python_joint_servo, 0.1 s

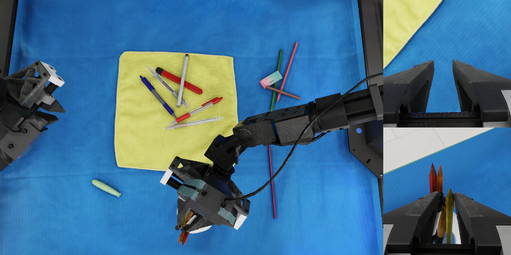R joints 9 12 16 67 40 -99, -194 3 160, -67 45 -59, 51 86 8, 15. L joints 1 -42 52 -1 58 48, 3 252 167, 0 -37 -93, -68 68 -27, 17. Camera -162 4 791, 22 -1 -98, 1 -100 2
right.servo_j([0.150, 0.214, 0.287, 1.167, 0.697, -1.735])
right.gripper.move(0.015)
left.servo_j([0.015, -0.727, 0.904, -0.011, 1.016, 0.845])
left.gripper.move(0.017)

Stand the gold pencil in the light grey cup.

right.servo_j([0.100, 0.131, 0.339, 1.096, 0.753, -1.562])
